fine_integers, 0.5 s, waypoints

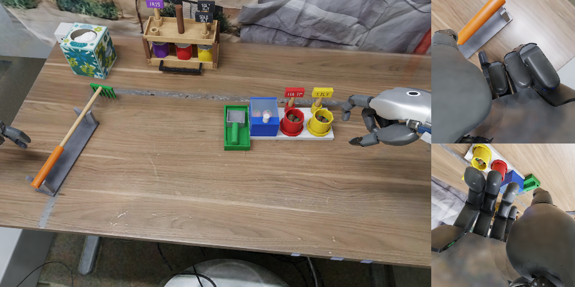R 504 -178 256, -5 72 -69, 95 24 18, 40, tips -71 138 237, -72 190 235, -92 134 186, -105 129 162, -108 128 139. L 467 570 118, -27 -75 -61, 11 61 -79, 40, tips -75 135 220, -73 188 220, -36 153 135, -15 153 131, 1 157 123. Camera 98 48 786, 54 7 -84, 12 -99 0
50391,-17760,25563,-14669,-20307,-8152,4006,-7066,13766,23682,-7185,18953,23461,-9174,13395,18583,-10499,12921,16209,-10762,12760,13938,46727,57049,11789,-3198,-26353,12730,3990,-7476,13549,21967,-7295,18805,22045,-3564,15306,13499,-1499,15312,13052,144,15727,12293

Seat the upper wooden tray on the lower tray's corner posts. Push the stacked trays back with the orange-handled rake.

done
